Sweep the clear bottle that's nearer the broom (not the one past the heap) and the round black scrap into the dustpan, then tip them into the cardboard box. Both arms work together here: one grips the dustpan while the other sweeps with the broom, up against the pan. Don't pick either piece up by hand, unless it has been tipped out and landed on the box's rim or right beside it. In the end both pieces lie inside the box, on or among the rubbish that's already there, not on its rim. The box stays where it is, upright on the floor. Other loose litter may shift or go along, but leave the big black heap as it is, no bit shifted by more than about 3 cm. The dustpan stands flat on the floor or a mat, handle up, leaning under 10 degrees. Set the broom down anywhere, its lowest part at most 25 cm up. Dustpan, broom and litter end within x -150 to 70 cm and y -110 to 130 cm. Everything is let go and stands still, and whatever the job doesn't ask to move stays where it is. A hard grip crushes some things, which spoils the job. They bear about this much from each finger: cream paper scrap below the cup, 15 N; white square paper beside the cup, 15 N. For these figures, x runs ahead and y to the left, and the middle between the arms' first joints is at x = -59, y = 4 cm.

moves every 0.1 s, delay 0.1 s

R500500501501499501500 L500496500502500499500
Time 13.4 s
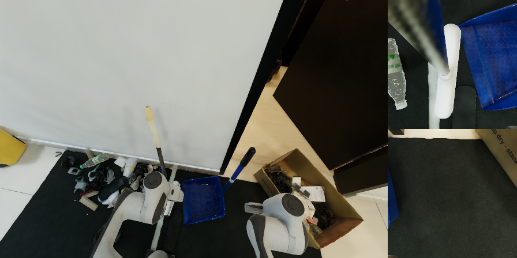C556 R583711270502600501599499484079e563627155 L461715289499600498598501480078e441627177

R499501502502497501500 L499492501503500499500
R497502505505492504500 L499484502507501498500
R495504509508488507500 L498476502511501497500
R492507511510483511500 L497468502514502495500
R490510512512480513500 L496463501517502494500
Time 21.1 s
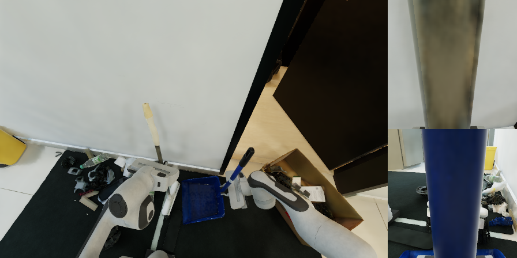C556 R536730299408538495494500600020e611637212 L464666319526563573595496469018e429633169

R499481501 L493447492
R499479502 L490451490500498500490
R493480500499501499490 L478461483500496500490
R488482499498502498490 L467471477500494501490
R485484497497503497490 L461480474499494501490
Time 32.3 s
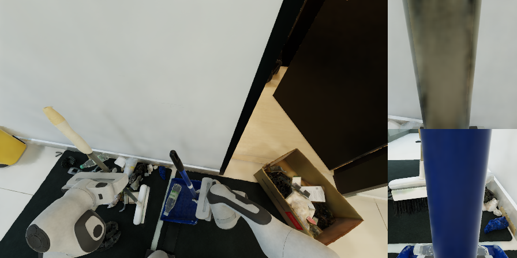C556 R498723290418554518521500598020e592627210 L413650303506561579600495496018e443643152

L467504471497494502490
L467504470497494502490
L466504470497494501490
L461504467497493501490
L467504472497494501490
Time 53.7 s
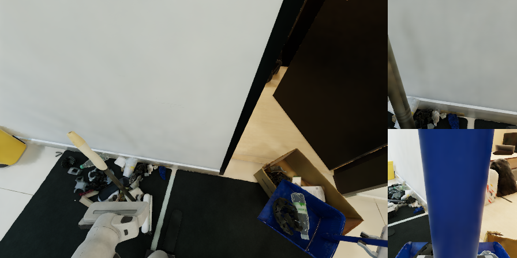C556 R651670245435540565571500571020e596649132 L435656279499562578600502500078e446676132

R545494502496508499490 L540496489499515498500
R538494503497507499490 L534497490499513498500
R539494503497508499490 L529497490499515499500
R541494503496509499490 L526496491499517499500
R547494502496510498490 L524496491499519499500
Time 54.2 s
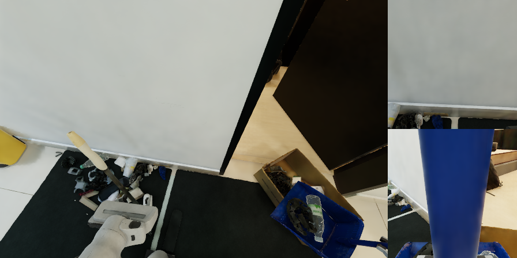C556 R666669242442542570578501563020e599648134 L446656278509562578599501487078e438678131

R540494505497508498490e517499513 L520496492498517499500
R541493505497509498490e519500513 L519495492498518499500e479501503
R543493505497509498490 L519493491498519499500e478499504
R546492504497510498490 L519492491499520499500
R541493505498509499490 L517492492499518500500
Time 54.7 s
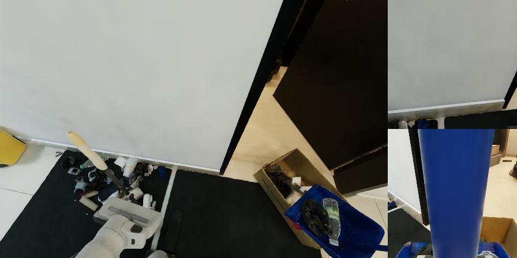C556 R681668239451545575584501554020e604648137 L451656277523562575596501470078e430679132

R537492506498508499490 L518492493499518499500
R532493507497507499490 L517492493498518499500
R529493508497506498490 L517493493498517499500
R525493509497506498490 L515492494498516500500e485492507
R521493509498505498490 L513493494498514500500e490491506
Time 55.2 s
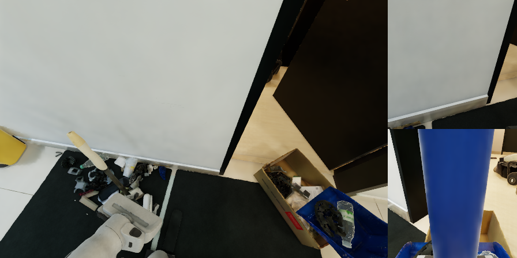C556 R693667237458546578588501547020e608648140 L456655276535561571589501455078e422679134

R516493510498504499490 L510493495498511500500
R513494510498503499490 L511493496498512500500
R511495510498503499490 L513492496498514500500
R510495510498503499490 L515492496498516500500
R510495510499503499490 L516492496498517499500
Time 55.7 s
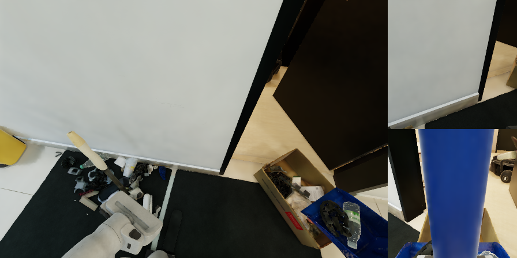C556 R697667236461547579590501544020e610649141 L458655275542561567585501447078e419678136

R510494511499503499490 L516492496498517499500e486487511
R508495511499502498490 L512492496498513499500e492488508
R506495512 L508492496498509500500
R505495512 L505493496499507501500
R504495512 L505493496499506500500
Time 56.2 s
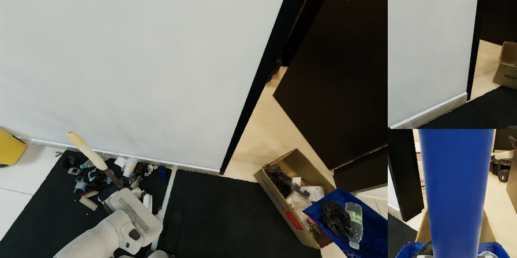C556 R699667236462547580590501543020e611649142 L461654275549561562578500438078e414676138

R504495512 L505493496499506500500
R503496510 L505494496498505500500
R502497507 L504494497499504500500
R501499503 L503496499
L503498500
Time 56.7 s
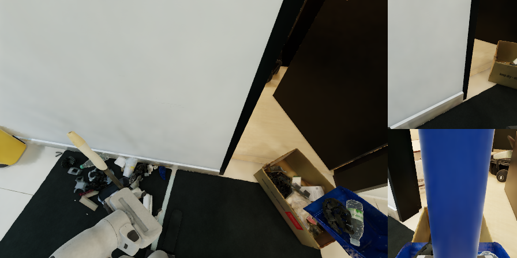C556 R700665239463548580591500542020e612648143 L462653274552562559576500435078e414676138

R501501498 L502500500
R500501498
hold
hold
hold
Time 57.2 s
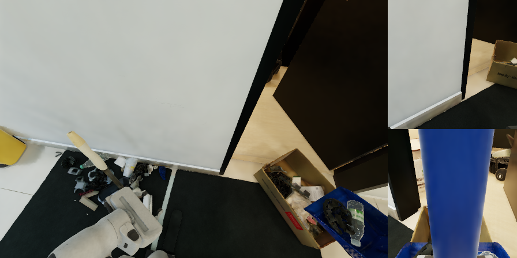C556 R700665239464549579591500541020e612648144 L462652274552562558575500434078e413674139

hold
R497498503499500500490 L507499498500508500500
R496496506498500499490 L514497497500516500500
R492491516494500497490 L520495496500523499500
R488486526490500495490 L523494498500527499500
R485482536486500493490 L522494499499527499500
R483481542483500492490 L520495500499525499500
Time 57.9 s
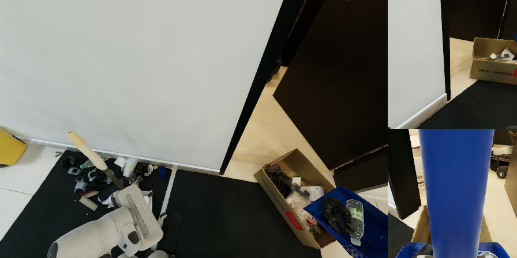C556 R698663242464553577591500542020e611646146 L468651272563562547559501419078e405673144

R485483539484501492490 L515495501499520499500e476482529
R486484538483501492490 L513496502499519499500e481482527
R487485537483502492490 L512496502500518500500
R489486533485502492490 L511496502500517500500
R487487535485501492490 L510497502500515500500
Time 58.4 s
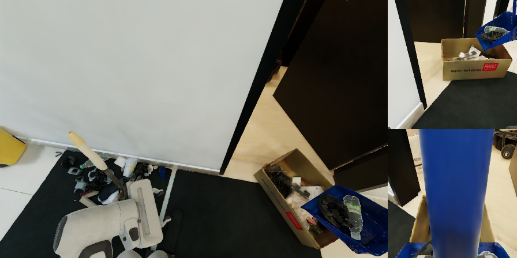C556 R691656258469569566591500542020e608637158 L475650270574561528535500406078e395668155

R485488536484501492490 L508497502499513500500
R485489535485501492490 L506498502499510500500
R484490536484501492490e492487537 L503498503499507499500
R484491533484501492490e493488536 L500499503500504499500
R486492529485501493490 L498500503
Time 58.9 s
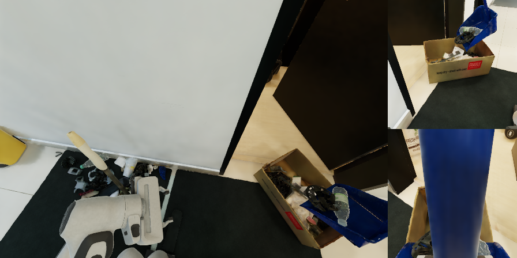C556 R685652273477581553591499542020e605631170 L479649270577562518522500402078e391665161

R490494520488500495490 L497500503
R493496514489500496490 L497500502
R495497510490500497490 L497500502
R496497508491500497490 L498501502
R496497506492500498490 L499501502
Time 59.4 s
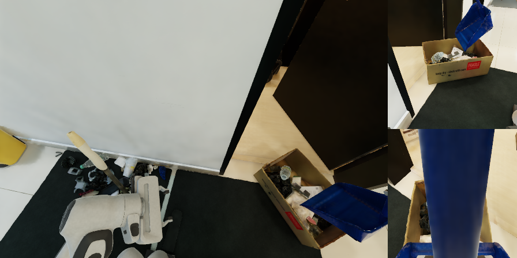C556 R680650283482588543591498542020e604629180 L478649270577561517521501402078e391664162

R497498505493500498490
R497498503494500498490
R499499500495500499490
R499499500495500499490
R498499501494500499490
